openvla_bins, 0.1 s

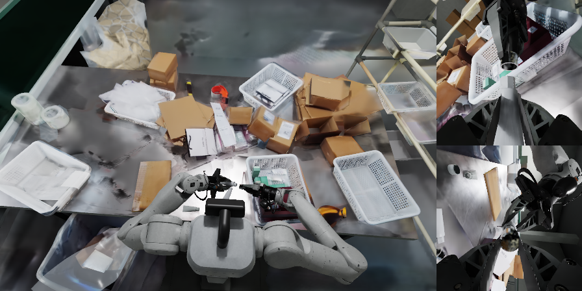R 125 209 1179, -93 -20 32, -14 -59 -79, 25. L 66 196 1199, 81 12 58, -18 98 5, 22. Camera 1305, 2 -54 -84

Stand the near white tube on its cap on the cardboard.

126 127 129 128 128 128 0 128 128 128 128 128 128 0
